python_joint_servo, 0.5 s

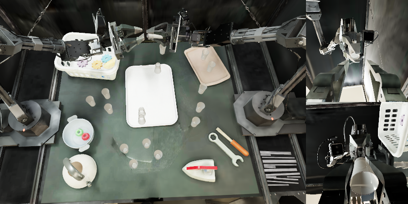R joints -40 4 35 138 47 -60, 247 -17 254, 19 98 -1, -1 -1 -100, 24. L joints 41 10 36 -141 65 155, 243 17 255, 14 -98 17, 99 14 0, 45. Camera -295 -3 842, 41 -2 -91, -5 -100 0
right.servo_j([-0.696, 0.078, 0.610, 2.409, 0.821, -1.047])
right.gripper.move(0.024)
left.servo_j([0.714, 0.182, 0.631, -2.461, 1.131, 2.713])
left.gripper.move(0.045)

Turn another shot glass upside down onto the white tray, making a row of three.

right.servo_j([-0.694, 0.081, 0.610, 2.413, 0.824, -1.051])
right.gripper.move(0.020)
left.servo_j([0.725, 0.238, 0.583, -2.403, 1.193, 2.678])
left.gripper.move(0.046)
